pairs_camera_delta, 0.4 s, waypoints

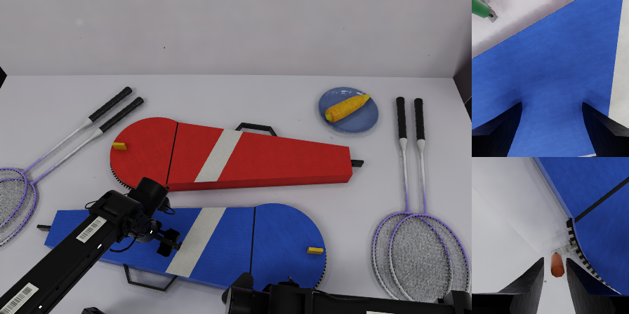R 50 343 740, -13 40 91, 70 -61 37, 24. L -199 201 831, 5 42 91, 90 38 -22, 69. Camera 880, 0 -52 -85

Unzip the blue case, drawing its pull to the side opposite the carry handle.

R: position x=+10 y=+3 z=+2 rotation rx=+0.4 ry=+0.2 rz=+0.2 grip=-19 | L: position x=+1 y=+2 z=+12 rotation rx=-0.3 ry=-0.4 rz=+0.1 grip=+1
